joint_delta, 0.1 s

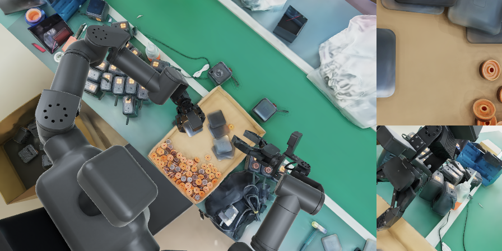R joints -49 -39 39 -84 -44 64 75, 447 -77 239, -24 89 -38, 69 -12 -71, 84. L joints -65 48 -96 -113 25 42 -35, 342 69 33, -5 -42 -91, -99 12 -1, 84. Camera 229 -59 1209, 8 12 -99, 81 -58 0

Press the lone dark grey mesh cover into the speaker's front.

R500500500500500500500501 L505495498511497494501501
